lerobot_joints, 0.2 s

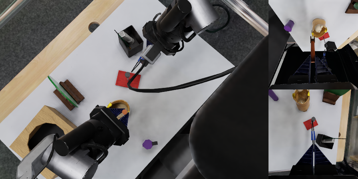R joints -69 -67 99 -111 -56 32 -111, 326 -176 142, 16 34 -93, 97 10 21, 6. L joints -67 63 -96 -120 69 25 -73, 239 35 193, -2 -54 -84, 100 -3 0, 15. Camera 176 60 995, 11 -12 -99, -74 -68 0
{"right_j1.pos": -69.2, "right_j2.pos": -67.1, "right_j3.pos": 99.4, "right_j4.pos": -110.5, "right_j5.pos": -56.1, "right_j6.pos": 31.8, "right_j7.pos": -110.6, "right_grip.pos": 6, "left_j1.pos": -67.3, "left_j2.pos": 63.0, "left_j3.pos": -95.7, "left_j4.pos": -119.7, "left_j5.pos": 69.4, "left_j6.pos": 24.7, "left_j7.pos": -73.1, "left_grip.pos": 15}

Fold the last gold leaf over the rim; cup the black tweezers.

{"right_j1.pos": -69.8, "right_j2.pos": -64.6, "right_j3.pos": 97.6, "right_j4.pos": -117.5, "right_j5.pos": -36.0, "right_j6.pos": 48.9, "right_j7.pos": -103.1, "right_grip.pos": 0, "left_j1.pos": -67.3, "left_j2.pos": 63.0, "left_j3.pos": -95.7, "left_j4.pos": -119.7, "left_j5.pos": 69.4, "left_j6.pos": 24.7, "left_j7.pos": -73.1, "left_grip.pos": 0}
